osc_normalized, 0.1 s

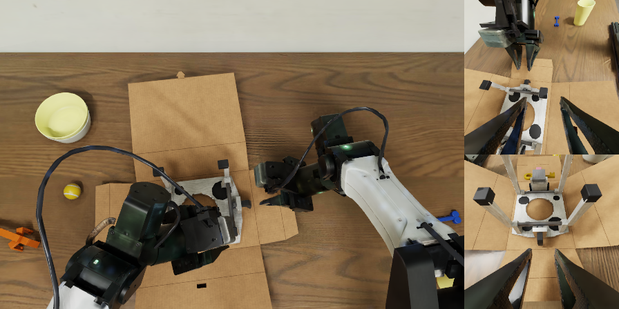R 356 -64 78, -6 72 -69, 100 9 0, 34. L 261 29 154, 26 -71 -65, -96 -27 -8, 50. Camera 151 3 818, 37 0 -93, 1 -100 0

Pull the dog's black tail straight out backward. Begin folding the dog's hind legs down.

[0.000, -0.004, 0.009, 0.000, 0.000, 0.000, 0.27, -0.017, -0.008, -0.002, -0.016, -0.013, 0.114, -0.06]
